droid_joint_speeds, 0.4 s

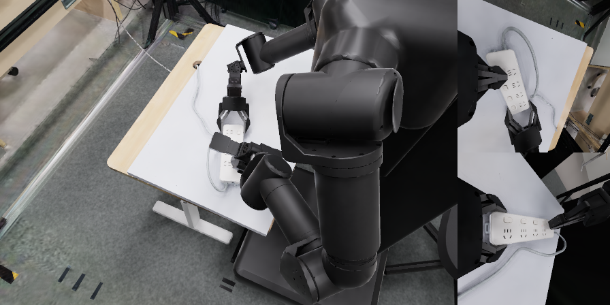R joints -16 -19 36 -52 24 -28 65, 277 -71 17, -26 66 -70, 93 37 0, 71. L joints 23 27 -36 -114 58 24 41, 212 56 65, 45 -25 -86, 6 -95 31, 0. Camera 20 525 976, 21 -46 -86, -91 -41 -1

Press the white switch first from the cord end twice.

[0.00, 0.00, 0.00, 0.00, 0.00, 0.00, 0.00, 0.46, -0.04, -0.05, -0.03, 0.16, -0.05, -0.05, -0.09, 1.00]
